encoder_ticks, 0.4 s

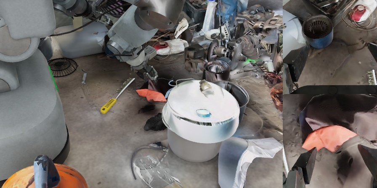R joints 1 65 -93 95 104 -1 44, 406 -3 108, 43 23 -87, 47 -88 0, 65. L joints 95 -70 -10 -125 -43 16 -67, 320 290 243, 61 43 -66, 58 -81 0, 86. Camera -50 -1047 904, 30 74 -60, 93 -37 0
2055,2788,993,3124,3228,2036,2546,65,3127,1254,1930,622,1560,2231,1286,86

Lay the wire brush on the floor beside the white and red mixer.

2000,2796,969,3148,3125,2066,2557,59,3127,1254,1930,622,1560,2231,1286,86
